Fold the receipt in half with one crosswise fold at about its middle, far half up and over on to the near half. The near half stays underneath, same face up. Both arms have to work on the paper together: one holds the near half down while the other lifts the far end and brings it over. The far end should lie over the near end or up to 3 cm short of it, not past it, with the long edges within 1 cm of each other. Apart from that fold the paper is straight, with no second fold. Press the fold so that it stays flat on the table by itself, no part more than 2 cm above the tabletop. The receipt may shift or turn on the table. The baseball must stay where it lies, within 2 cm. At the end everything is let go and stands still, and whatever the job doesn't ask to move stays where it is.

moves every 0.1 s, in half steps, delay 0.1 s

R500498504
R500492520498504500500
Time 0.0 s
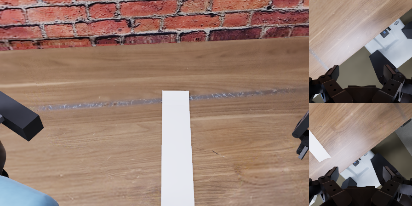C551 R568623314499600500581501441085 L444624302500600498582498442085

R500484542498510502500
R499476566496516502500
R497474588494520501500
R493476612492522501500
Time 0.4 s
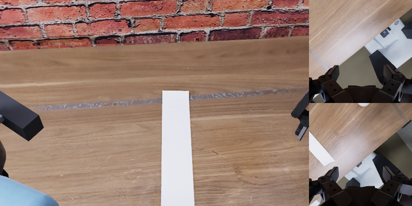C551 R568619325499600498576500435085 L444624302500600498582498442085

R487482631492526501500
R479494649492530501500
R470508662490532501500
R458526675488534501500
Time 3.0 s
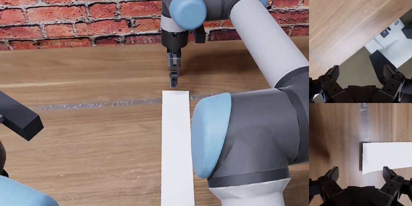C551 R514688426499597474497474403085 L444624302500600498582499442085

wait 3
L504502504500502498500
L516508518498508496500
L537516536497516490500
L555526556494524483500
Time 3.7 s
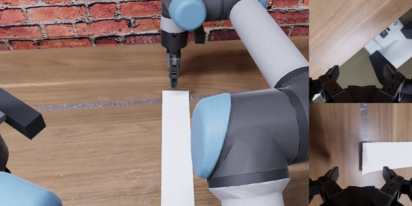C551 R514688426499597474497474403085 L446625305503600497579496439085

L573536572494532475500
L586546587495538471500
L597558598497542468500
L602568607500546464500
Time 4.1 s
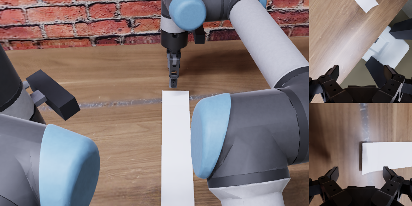C551 R514688426499597474497474403085 L461633319518598491561482423085

L606578609502550460500
L608588609506552456500
L606598609509550455500
L602606603513548453500
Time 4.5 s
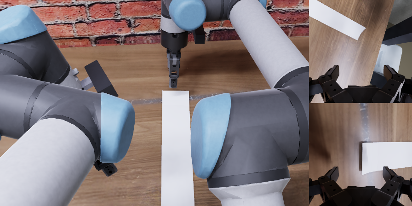C551 R514688426499597474497474403085 L481648339540590485527472408085

L595610594515546451500
L586610583519544452500
L573610572519540454500
L562604559520534458500
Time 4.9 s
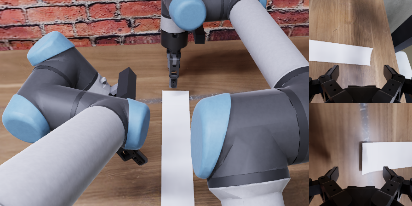C551 R514688426499597474497474403085 L497668354560577480493480402085

L554598548520530462500
L543586536519524468500
L533572527517518474500
L522554516512512479500
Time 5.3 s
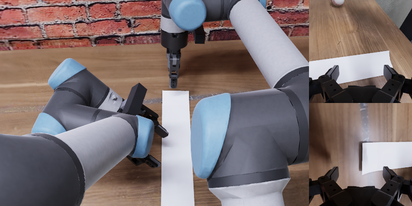C551 R514688426499597474497474403085 L506684361572565477474495404085

L513534509507508487500
L504516504503504494500
L500504504
hold
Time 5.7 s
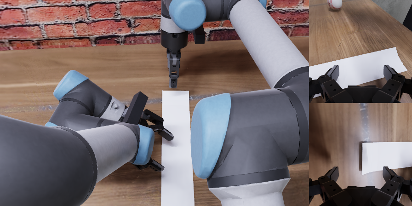C551 R514688426499597474497474403085 L507688362575562476470500405085

hold
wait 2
R502502500500500500460 L500504500500500500460
R502502498500500500460 L500506500500500500460
R504504498500500500460 L500506500500500500460
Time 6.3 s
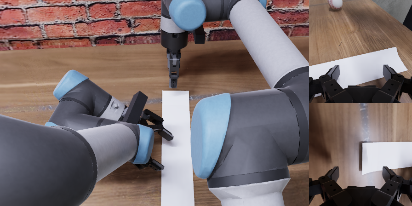C551 R514689426499597474497474403068 L507688363575562477470500405068

R504504498500500500468 L500508500500500500460
R504500500500500500483 L500506500500500500460
R506500501500500500493 L500506500500500500460
R506500501 L500506500500500500473
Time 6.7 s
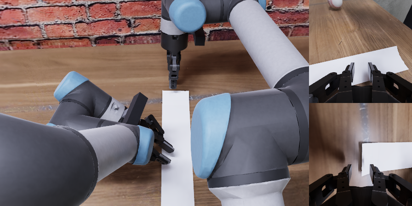C551 R514689425499596474498474404036 L507689363575562476470500405013

R506502501 L500508500500500500487
R506500501 L500506500
R506498501 L500504500
R508498501 L500504500
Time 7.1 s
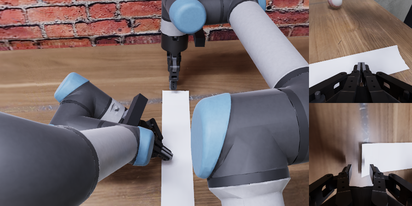C551 R514691425499596473498473404036 L507690363575562476470500405001

R508496501 L500506500
R508496503 L500506500
R508494503 L500506498
R508494503 L500506498
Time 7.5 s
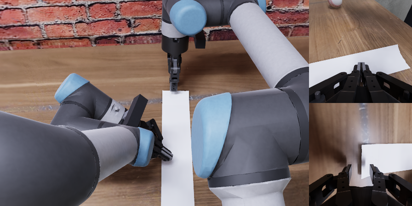C551 R514692425499596473498473404036 L507691363575562476470500405001

R508496501 L500506498
R508496503 L500508498
R508494503 L500508498
R508494503502502498500 L500508498
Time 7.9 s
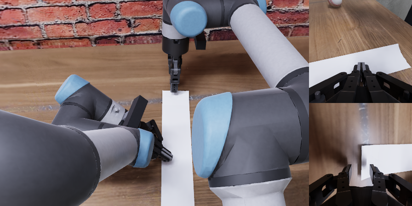C551 R515692424499596473498473404036 L507692363575562477470500405001

R508494503 L500506498
R508494503 L500506498
R506494503 L500506498
R506496505 L500506498
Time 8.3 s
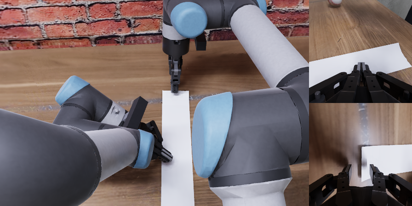C551 R515693424500596473497473404036 L507693363575562477470500405001

R506494505 L500506498
R506496505 L500506498
R506500503 L500508498
R506500505 L500508498
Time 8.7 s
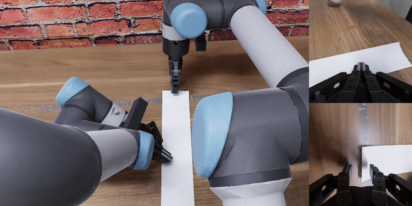C551 R515693424500596473497473404036 L507694363575562477470500405001

R506500503 L500508498
R506500503 L500506498
R506502503 L500506498
R506502503 L500508498
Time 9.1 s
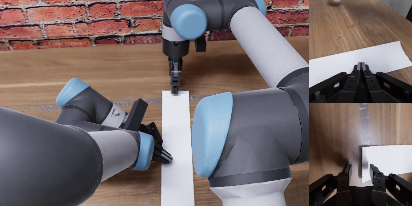C551 R515694424500596473497473404036 L507695363575562477470500405001

R506502503 L500508498
R506504503 L500508498
R506502503 L500506498
R506502503 L500504498
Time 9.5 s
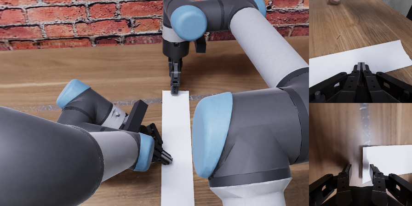C551 R515695424500596474497474404036 L507696363575562477470500405001

R506502503 L500504498
R506504503 L500506498
R506504503 L500508498
R500500500 L500500500
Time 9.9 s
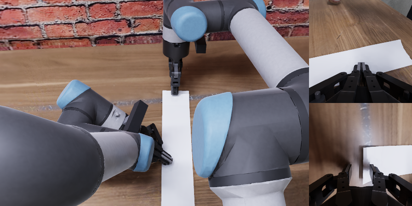C551 R515696424500596474497474404036 L507696363575561477470500405001

R500500500
L500498500
L500500500
hold
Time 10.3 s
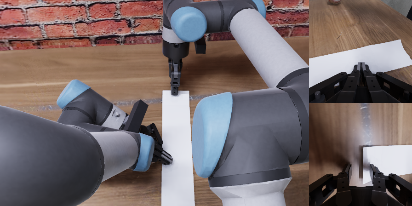C551 R515696424500597474497474404036 L507696363575561477470500405001

L500502500
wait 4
R500498498
R501496494
R501496490
R501496488
R501496486
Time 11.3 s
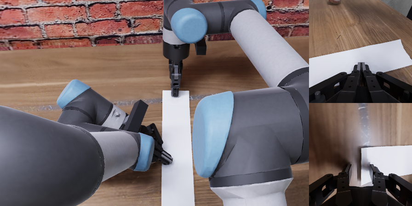C551 R516696423500596474497474404036 L507696363575562477470500405001

R502494484
R502494482
R500494482
R500494482
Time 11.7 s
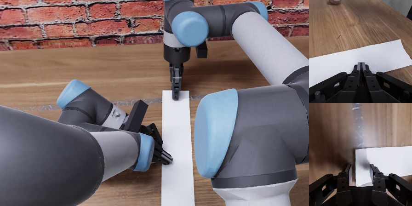C551 R516696420500596474497474404036 L507696363575562477470500405001

R500494484
R499494490502500502464
R498494496502500502464
R498494500500500500466
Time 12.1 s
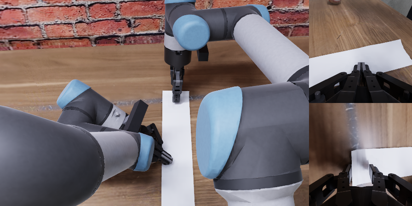C551 R516696417499597474497474404019 L507696363575562477470500405001

R498494500500500500481
R498494500500500500492
R498498500500500500492
R500496502500500500492
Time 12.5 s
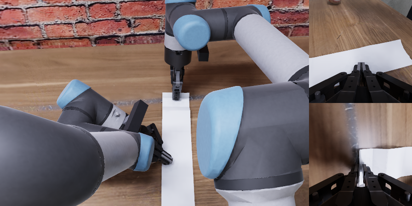C551 R516695417499597474497474404008 L507696363575562477470500405001

hold
hold
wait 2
R499480488502500500492
R498462478506500501492
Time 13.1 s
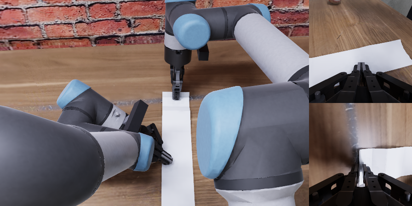C551 R516695417499597474497474404008 L507696363575562477470500405001

R498436456508500499492
R498422443510500499492
R497412429510500499492
R495412427512500499492
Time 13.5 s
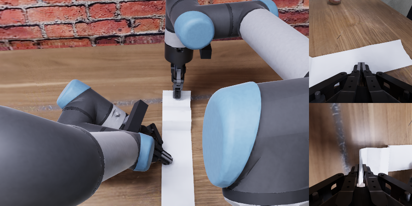C551 R516682408499598479496479402008 L507696363575562477470500405001

R496418419512500499492
R496420415512500499492
R497422409510500499492
R495424405510500499492
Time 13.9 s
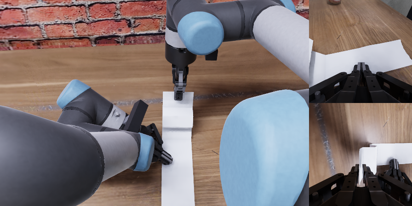C551 R515668392500599486496486401008 L507696363575562477470500405001

R495430407508500499492
R495436409508500501492
R498460443
R498482476
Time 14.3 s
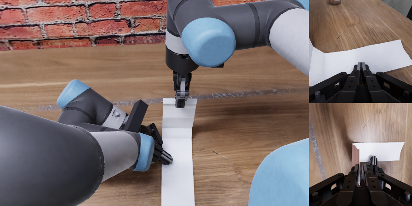C551 R515656377500600491496491400008 L507696363575562477470500405001

hold
hold
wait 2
R499502488502500498492
R498504476504500498492
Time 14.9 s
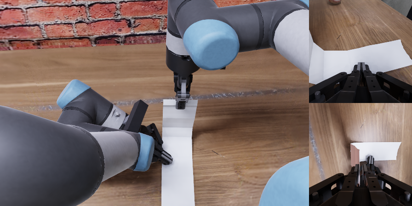C551 R515656377500600491496491400008 L507696363575562477470500405001

R497502466506500499492
R499500468508500501492
R499500474506500501492
R498504476506500501492
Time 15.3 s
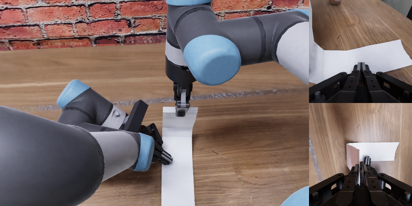C551 R514657371500600495496495400008 L507696363575562477470500405001

R499506474504500500492
R499508468506500499492
R497506468506500499492
R499506474506500499492
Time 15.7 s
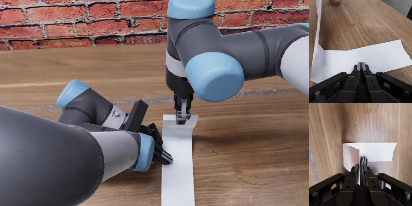C551 R514658366500600498496498400008 L507696363575562477470500405001

R498508476506500501492
R498512476506500501492
R499514472508500501492
R499514472508500499492
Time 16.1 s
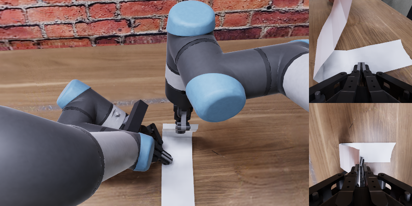C551 R514661361500600502496502400008 L507696363575562477470500405001

R500508478
R498510480504500500492
R500514478504500500492
R499520474506500501492
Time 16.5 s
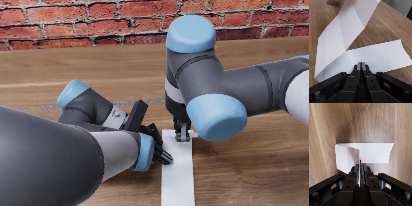C551 R514663357500600505496505400009 L507696363575562477470500405001

R499518474508500499492
R498512480
R500514480
R500516480
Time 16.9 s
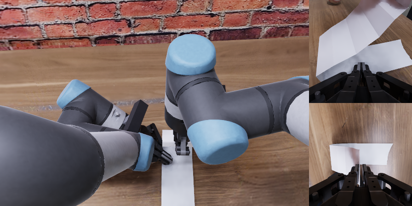C551 R514666354501600509496509400009 L507696363575562477470500405001

R500522476
R498522476
R500516482
R500518484
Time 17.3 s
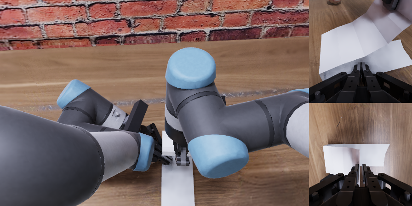C551 R514670350501600508496508400008 L507696363575562477470500405001

R500520484
R498526480
R498526478
R500520484
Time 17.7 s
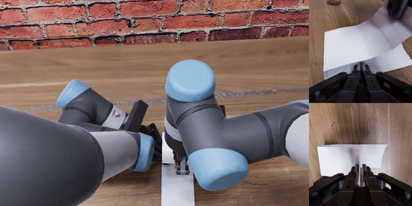C551 R513674347501600509496509400008 L507696363575562477470500405001

R499522486
R499524488
R500532482
R500532482
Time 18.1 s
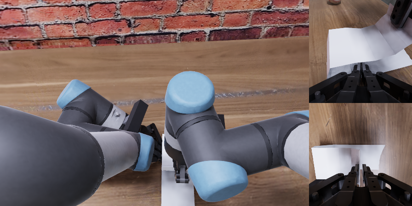C551 R513678344501600509496509400008 L507696363575562477470500405001

R499524486
R499524488
R499526488
R499534486
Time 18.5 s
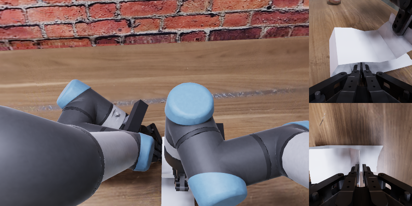C551 R513682342501600509496509400008 L507696363575562477470500405001

R499534488
R499526490
R499524492
R501524492
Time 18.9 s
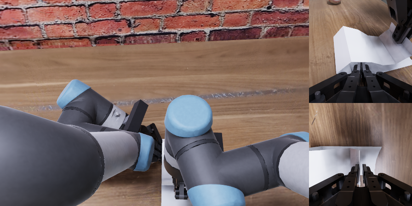C551 R513687341501600509496509400008 L507696363575562477470500405001

R501528494 L492496499
R500526496 L484492498
R500524498 L474490501
R500524498 L470488503
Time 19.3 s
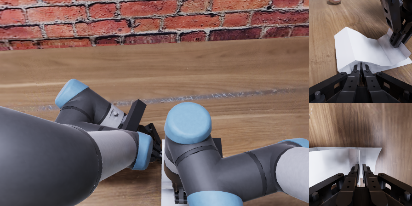C551 R513691340501600509496509400008 L505696363575562476470499405001

R500522498 L469488505
R500518498 L475478508
R500514496 L481472510
R500514496 L483464510
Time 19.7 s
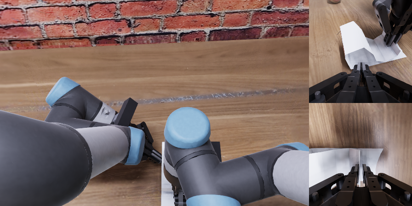C551 R513694340501600509496509400008 L500694364575562476470499405001

R500512498 L487468509
R500510498 L493466509
R500504498 L501464512
L505460513
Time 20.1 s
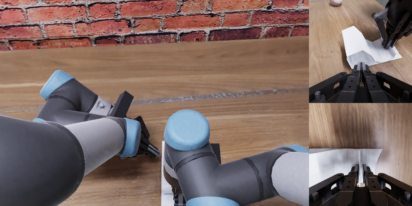C551 R513695340501600509496509400008 L499689365575562476470499405001

L505462511
L511468511
L519472512
L527472513
